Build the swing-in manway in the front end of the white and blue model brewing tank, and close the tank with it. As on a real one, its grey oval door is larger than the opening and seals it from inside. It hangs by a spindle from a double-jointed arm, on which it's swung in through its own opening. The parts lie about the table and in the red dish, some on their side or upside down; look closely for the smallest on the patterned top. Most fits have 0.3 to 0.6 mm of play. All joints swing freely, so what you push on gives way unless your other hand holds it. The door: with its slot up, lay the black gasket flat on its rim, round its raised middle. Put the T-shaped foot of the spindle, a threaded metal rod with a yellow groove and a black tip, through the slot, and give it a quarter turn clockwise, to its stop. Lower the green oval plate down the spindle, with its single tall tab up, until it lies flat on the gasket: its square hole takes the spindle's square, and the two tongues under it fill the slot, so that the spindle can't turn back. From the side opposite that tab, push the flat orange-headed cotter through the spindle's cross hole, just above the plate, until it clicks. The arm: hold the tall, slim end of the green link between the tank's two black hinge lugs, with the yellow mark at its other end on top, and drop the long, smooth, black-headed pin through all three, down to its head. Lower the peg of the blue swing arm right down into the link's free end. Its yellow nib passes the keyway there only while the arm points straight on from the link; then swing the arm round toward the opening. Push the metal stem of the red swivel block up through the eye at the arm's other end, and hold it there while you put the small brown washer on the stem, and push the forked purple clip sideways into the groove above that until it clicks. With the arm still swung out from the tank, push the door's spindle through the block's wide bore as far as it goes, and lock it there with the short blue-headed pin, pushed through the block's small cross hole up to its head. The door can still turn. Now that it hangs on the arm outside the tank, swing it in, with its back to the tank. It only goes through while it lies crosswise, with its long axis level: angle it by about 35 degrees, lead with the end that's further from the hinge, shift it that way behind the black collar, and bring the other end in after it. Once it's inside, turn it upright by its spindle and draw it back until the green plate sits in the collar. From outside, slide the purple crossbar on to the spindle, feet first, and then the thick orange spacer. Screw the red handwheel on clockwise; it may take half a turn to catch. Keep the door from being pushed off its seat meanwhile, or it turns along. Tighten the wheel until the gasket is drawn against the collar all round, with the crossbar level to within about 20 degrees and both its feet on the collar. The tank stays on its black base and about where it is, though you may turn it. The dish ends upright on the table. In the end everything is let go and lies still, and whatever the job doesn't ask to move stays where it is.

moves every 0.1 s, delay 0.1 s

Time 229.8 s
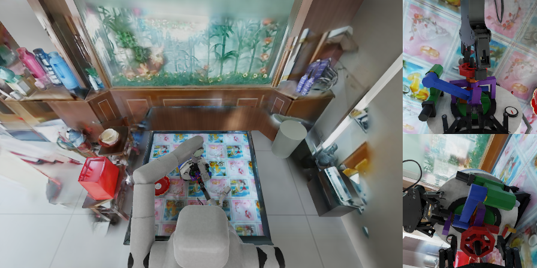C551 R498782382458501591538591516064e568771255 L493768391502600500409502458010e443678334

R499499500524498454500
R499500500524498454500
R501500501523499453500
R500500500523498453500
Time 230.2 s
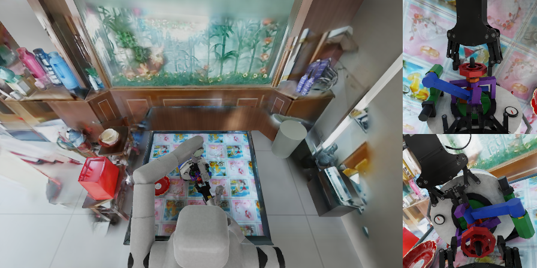C551 R498782382458501591585535539064e577769262 L493768391502600500409502458010e443678334

R500498501524498454500e515495515
R500499501524498454500e513495515
R500501500523499454500
R501500501524499454500
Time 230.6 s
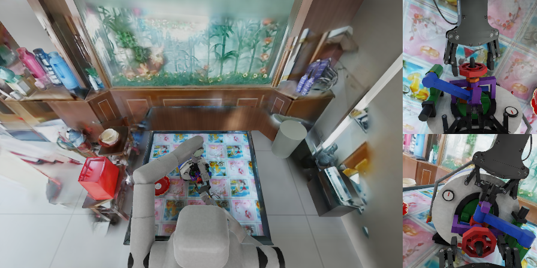C551 R497782381457502590582459540064e583767269 L493768391502600500409502458010e443678334

R500498501524499454500
R501498501524499453500
R500498501524498453500
R500498502524498454500
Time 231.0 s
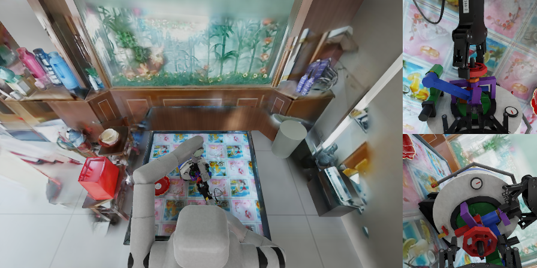C551 R497783381458502591531406517064e589764278 L493768391502600500409502458010e443678334

R501498502524498454500
R501498502514499473500
R501497503504500493500e502497505
R501498502e499502497
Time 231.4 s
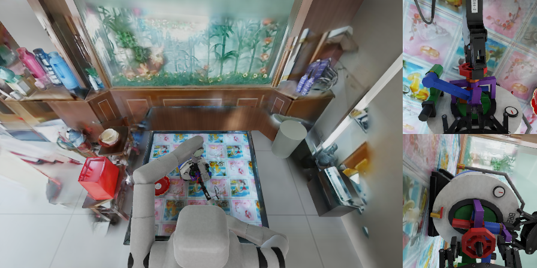C551 R498783382458502591482402494064e594759289 L493768391502600500409502458010e443678334

hold
hold
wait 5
R499500501500498499492
R499501502499497499492
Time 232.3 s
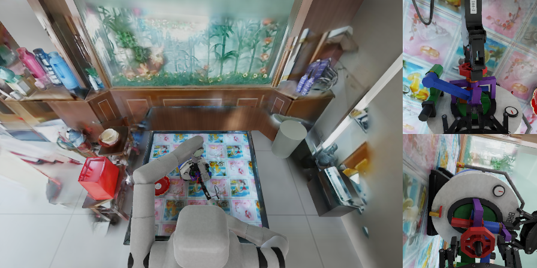C551 R497783382457503590482402494063e594759288 L493768391502600500409502458010e443678334

R502500503500499499460
R502499502501500499460
R502499502500500499460
R502500501500500500460
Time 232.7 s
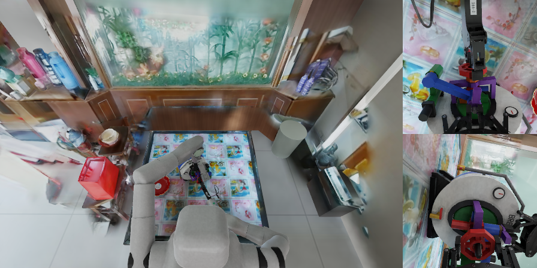C551 R497783382456503589481402494052e594758289 L493768391502600500409502458010e443678334

R502500501501500500460
R502500501
R502500501
R502500501
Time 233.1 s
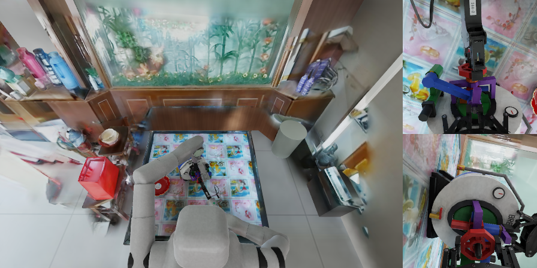C551 R497783382455503589481402494052e594759288 L493768391502600500409502458010e443678334

R502500501
R502500501
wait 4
R501500500
R501500500489501520490
R501500500478502540490
R501500500475503546490
R501501499475503546490
R501501499474503547490
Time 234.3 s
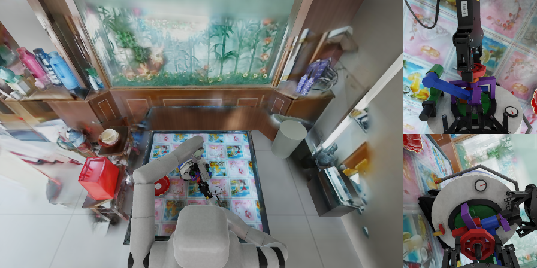C551 R497782382455503589535409521052e591763280 L493768391502600500409502458009e443678334

R500501499475502547490
R500502499475502546490
R500502499475502546490
R500502499475502547490e474510471
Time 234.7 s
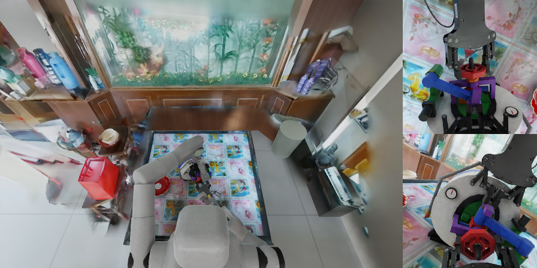C551 R497781383455502589583465543052e584767270 L493768391502600500409502458009e443678334

R500502499474502546490e471509471
R500502499474503547490
R500502499475503547490
R499503499475502546490
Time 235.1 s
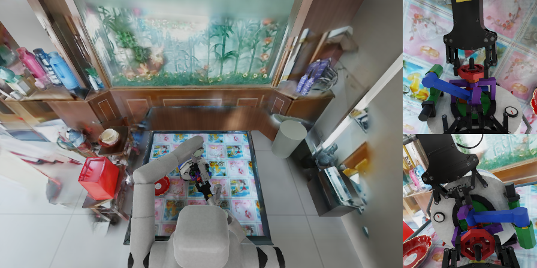C551 R498781383455502589582542540052e574770260 L493768391502600500409502458009e443678334

R499502499475502546490
R499501498474502547490
R499501498474502547490
R499501499475502547490e481499489
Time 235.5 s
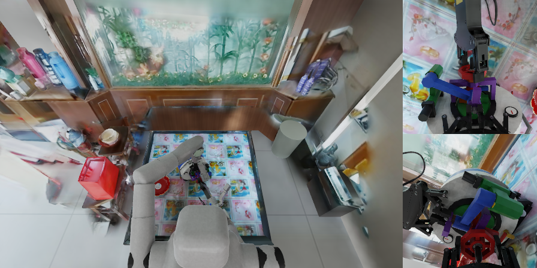C551 R498782384456502590532594513052e564771254 L493768391502600500409502458009e443678334

R498501499475502547490e484499492
R498500499487501525490
R499500498497501506490
R499500498
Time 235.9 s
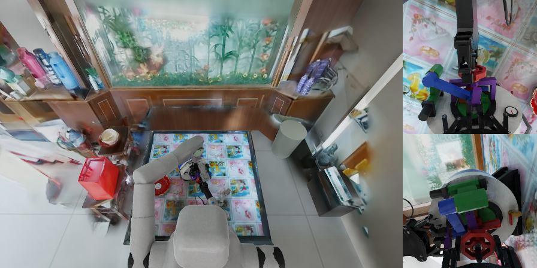C551 R499782384456502590483598489052e558771252 L493768391502600500409502458009e443678334

R499499499
hold
R499499499
R499499499
R499499499
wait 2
R499500499500500501515
R499500499500500501515
R499499499500500500513
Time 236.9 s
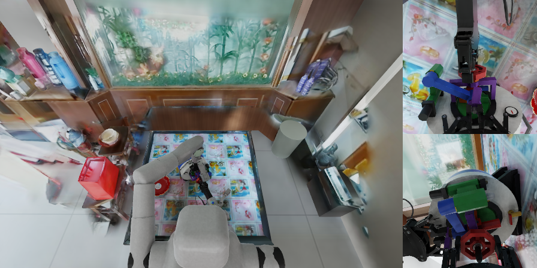C551 R499782384456502590483598489057e558771252 L493768391502600500409502458009e443678334

hold
hold
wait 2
R499500500510499481500
R499500500521499461500
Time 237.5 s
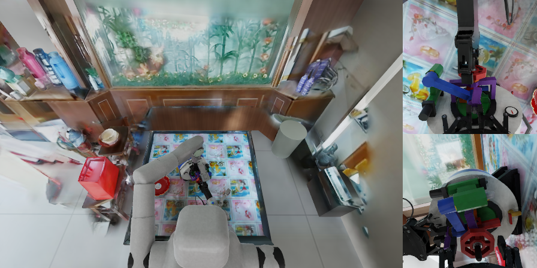C551 R498783383456503590489599492065e559771252 L493768391502600500409502458009e443678334

R500497501525498455500
R499498500525497454500e534499522
R500499501525498454500e532498523
R500499501525497454500
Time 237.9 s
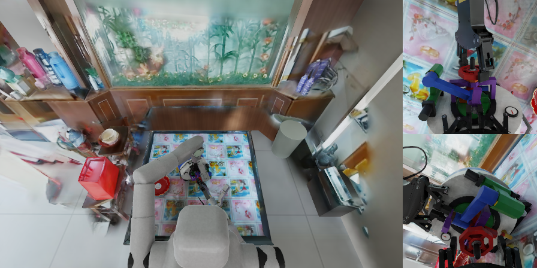C551 R498782383457503590553582523065e570771258 L493768391502600500409502458009e443678334

R499499501525497454500
R501498502525498454500
R500499502525498454500
R500499502525498453500e515495516
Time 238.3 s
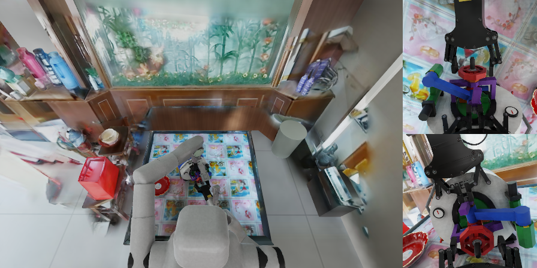C551 R497782383456502590589517543065e579769265 L493768391502600500409502458009e443678334

R500499502525498454500e513495516
R501499502524499455500
R501499502524498454500
R501497502525498454500
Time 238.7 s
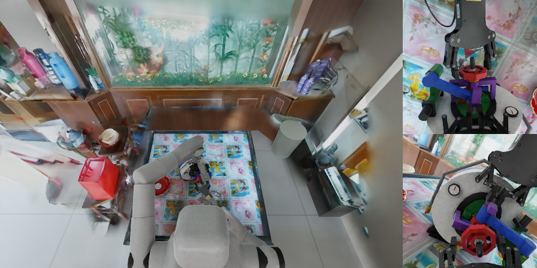C551 R497783382456503590572442538065e585766273 L493768391502600500409502458009e443678334

R501497503525498454500
R500498502525498453500
R501497503515498473500
R501496503504499494500
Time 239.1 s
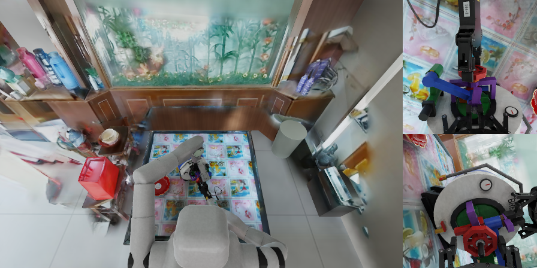C551 R497783382456504590519403513065e591762282 L493768391502600500409502458009e443678334

R501498503e499501498
Re498502497
hold
hold
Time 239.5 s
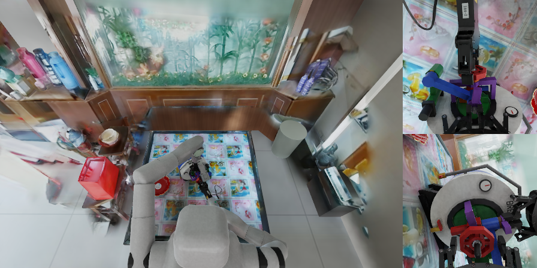C551 R497782383456503590516402511065e592762283 L493768391502600500409502458009e443678334

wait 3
R501500497
R502500494
R503500493
R503500493
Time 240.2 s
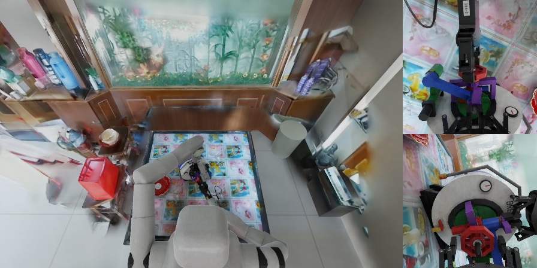C551 R497783382456503590517402512065e592762282 L493768391502600500409502458009e443678334

R502500495
R502500497500500500460
R502500499500500500460
R501500499500500500460
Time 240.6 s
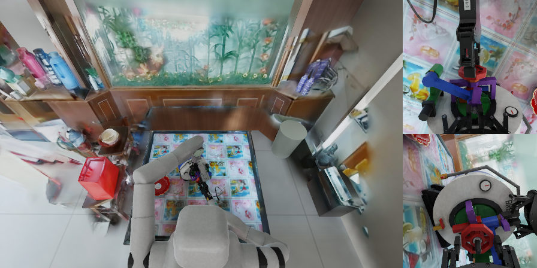C551 R498783380455503589517402512044e593761281 L493768391502600500409502458009e443678334

R501500500501500500466
R501500500501500500477
R501501499500500499492
R501501499500500500492
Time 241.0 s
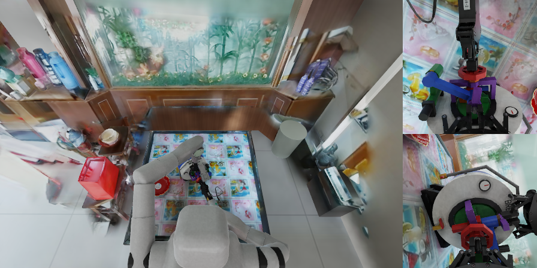C551 R498782380455503589517402511009e593761281 L493768391502600500409502458009e443678334

R501501500500500500492
hold
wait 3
R500501499501500497492
R500501499503500494492
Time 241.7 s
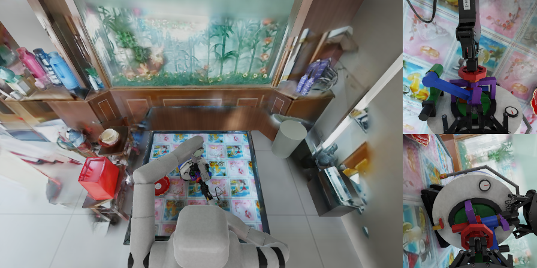C551 R498782380455503589516402511009e593761281 L493768391502600500409502458009e443678334

R500501500502500496492
hold
R501500499 L500500500
L501500500
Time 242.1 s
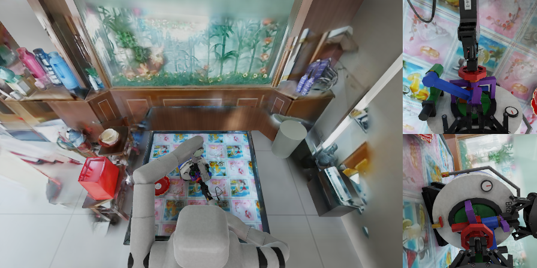C551 R498782380456503590512401509009e593761282 L493768391502600500409502458009e443678334

hold
hold
R500501499500500500540
R500501499500500500540
R500500499500500500540
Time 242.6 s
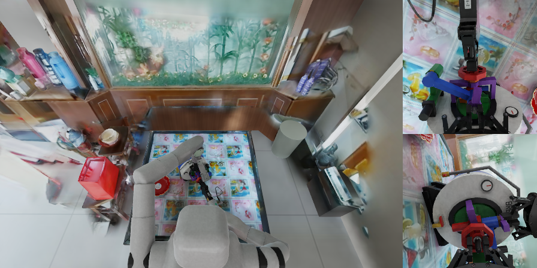C551 R498783380456503590512401509027e594761282 L493768391502600500409502458009e443678334

R500500500500500500529
R500500500500500500516
R500499500500500500507
hold
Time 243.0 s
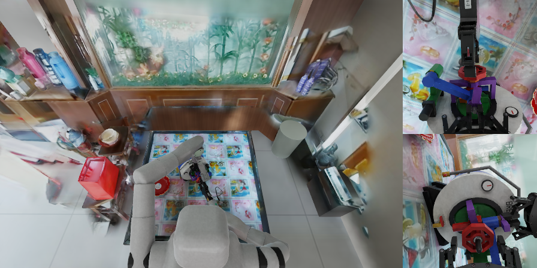C551 R498783380456503590512401509064e594761282 L493768391502600500409502458009e443678334

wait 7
R499500503500500500491
R498500505500501500491
R497500507500501501494
R496499507
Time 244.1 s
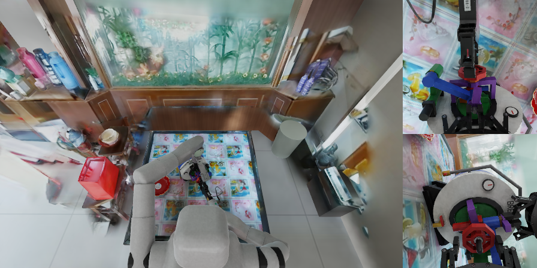C551 R498783381456503590512401509057e593761282 L493768391502600500409502458009e443678334

R496499508
R497499506
R498499503500500501460
R499499501500500501460
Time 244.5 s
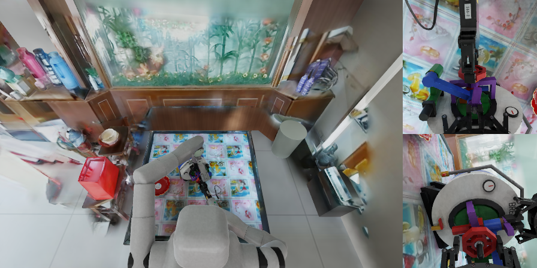C551 R497783383456503590512401509054e591762283 L493768391502600500409502458009e443678334

R499500500499500500460
R499500500499500500460
R500500500500500501460
hold
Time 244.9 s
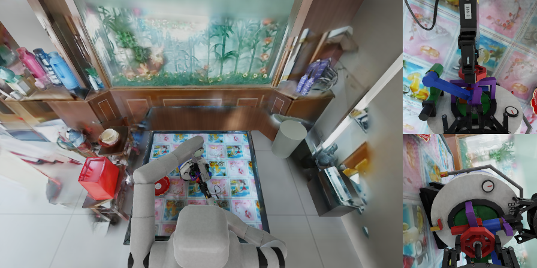C551 R497783383456503590513401510052e591762283 L493768391502600501409502458009e443678334

hold
hold
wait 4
R500500500490501519490
R500500500479501538490
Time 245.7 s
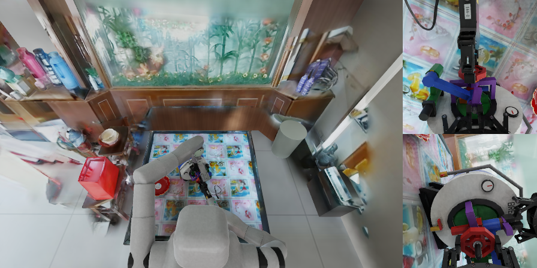C551 R497783383456503590519403512052e591762282 L493768391502600501409502458009e443678334

R500500499476502545490
R500500499477502545490
R500501499477502545490
R500501500476502545490
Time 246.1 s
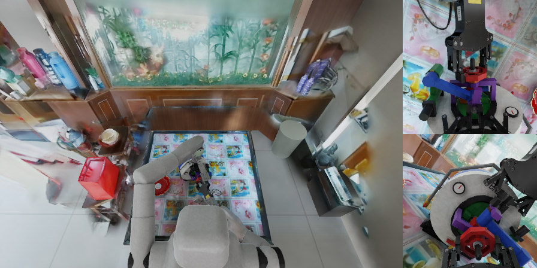C551 R497782384456502590573443537052e585766273 L493768391502600500410502457010e443678334

R500500500476502545490
R500500500477502545490e474508474
R500500500487501525490e482505482
R500501499496501507490
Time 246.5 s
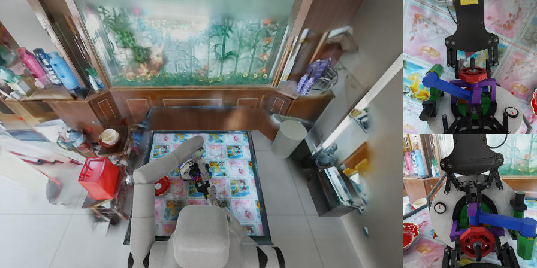C551 R497782384456502590590509544051e577769265 L493768391502600500409502458010e443678334

hold
hold
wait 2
R500500500496500508490
R499500500491500516490
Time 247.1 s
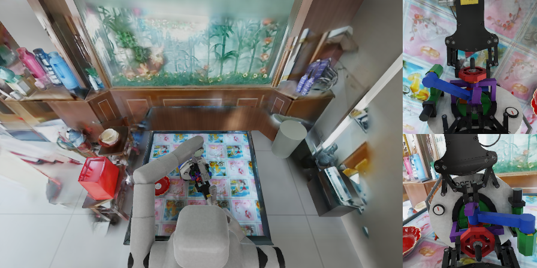C551 R497782384457502590589515543051e575770263 L493768391502600500409502458010e443678334

R500500500490501519490
R500500500490501519490
R500500500490501519490
R500500500490501520490
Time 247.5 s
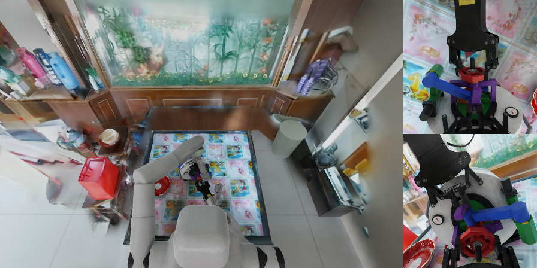C551 R497782384456502590581545538051e572771260 L493768391502600500409502458010e443678334

R500500500490501520490
R500500500490501519490
R500500500490500519490
R500500500490500520490
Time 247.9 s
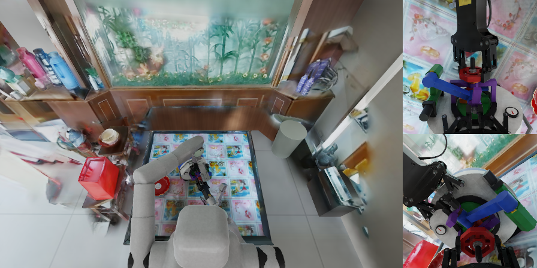C551 R497782384457502590563572529051e567771257 L493768391502600500409502458010e443678334

R500500500500500500490
R500500500500500500490
R500500500498499505490
hold
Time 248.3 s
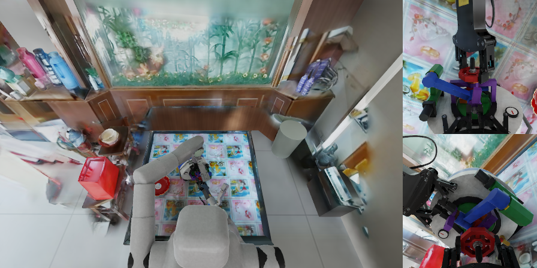C551 R497782384456502590556579526051e566771256 L493768391502600500409502458010e443678334

hold
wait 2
R500500500498500502490
R500500500497500505490
R500500500498501504490
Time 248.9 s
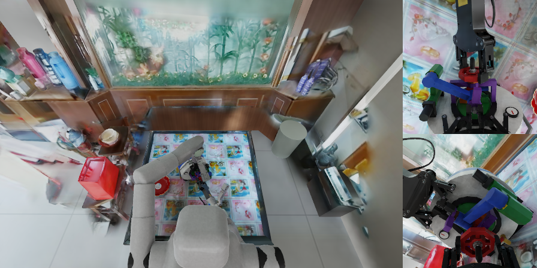C551 R498782384456502590553581524051e566771256 L493768391502600500409502458010e443678334

Re503500502
Re505500503
hold
R499500500499500502490
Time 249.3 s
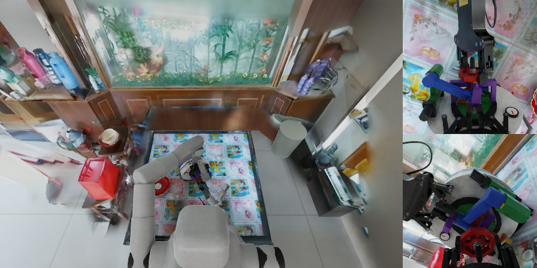C551 R498782384457501590550583523051e566771256 L493768390502600500409502458010e443678334

R499500500497500505490
R500500500500500500490
R500500500500500500490
hold
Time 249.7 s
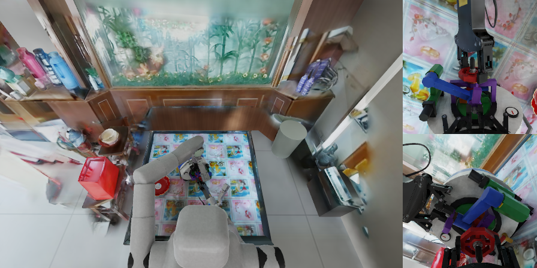C551 R498782384457501590548585522051e566771256 L493768391502600500409502458010e443678334

hold
R500500500500500500514 L499499500500500500517
R500500500500500500511 L499497500500500500517
R500500500500500500509 L500497500500500500514
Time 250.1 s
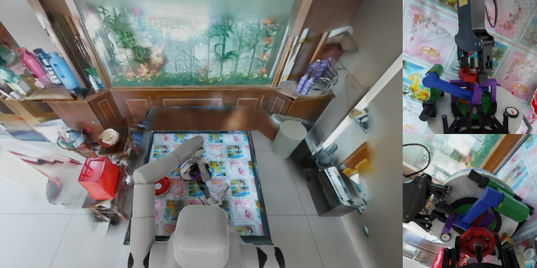C551 R498782384457501590548585522056e566771256 L493768391502600501409502458016e443678334

Re505500503 L499499499
R504500492e511498497 L499491499
R508499485 L499482500
R518496486 L500471502
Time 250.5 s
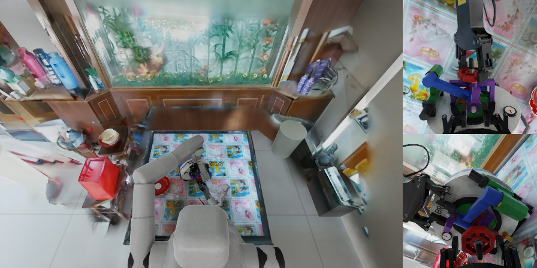C551 R498781382457501590547585522061e568771255 L493766390502600500409501458025e443677334

R522493490 L500469503
R521492495 L500473503
R517494497 L499479502
R515495499 L499482502
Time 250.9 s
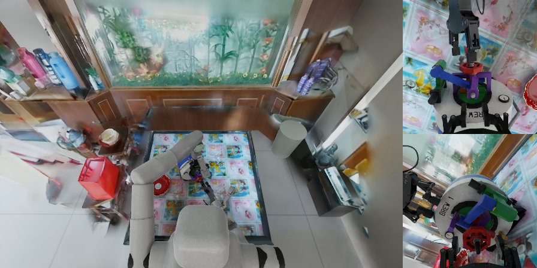C551 R506779379456501590547585522061e574769251 L493757390502600500409501458025e442674332

R513495500 L500484502
R511496500 L500486502
R509497500 L500488502e504491496
R508497500 L500490502e505491496
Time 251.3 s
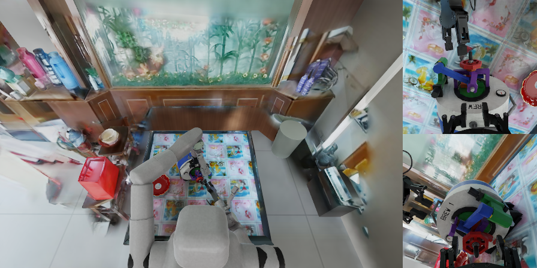C551 R510777378456501590547585522061e577768250 L493751390502600500409502458025e442672331

R507497500 L498490503
R507497501 L499491502
R507498501 L499491501
R505499500 L500493501
